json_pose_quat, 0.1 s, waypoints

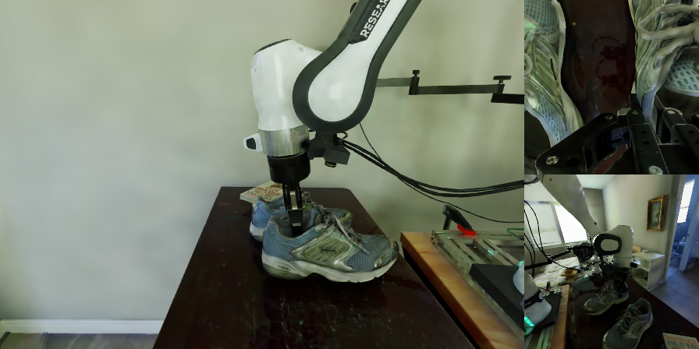R 434 -111 91, -15 -7 -99, -6 100 -6, 14. Camera 465 387 377, 8 -94 -33, -100 -8 0
{"arm": {"position": [0.434, -0.111, 0.091], "rotation": [0.078, 0.026, -0.996, 0.033], "gripper": 0.014}}

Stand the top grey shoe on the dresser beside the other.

{"arm": {"position": [0.440, -0.105, 0.073], "rotation": [0.063, 0.019, -0.998, 0.023], "gripper": 0.000}}
